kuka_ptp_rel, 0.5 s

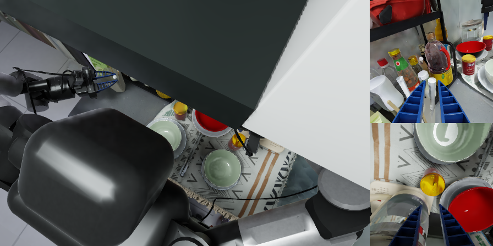R joints 76 -152 -73 -99 76 -60 -57, 397 -225 153, -1 0 -100, -26 96 0, 30. L joints -29 99 -94 -102 56 -66 98, 316 318 196, 72 -67 -15, -69 -69 -21, 21. Camera 89 -132 963, 26 15 -96, 50 -87 0

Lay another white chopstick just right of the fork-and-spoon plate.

R: GRIP(29.9)
L: PTP_REL {A1 0.22, A2 -0.08, A3 -0.06, A4 -0.42, A5 0.61, A6 -0.26, A7 0.67}
L: GRIP(0.0)
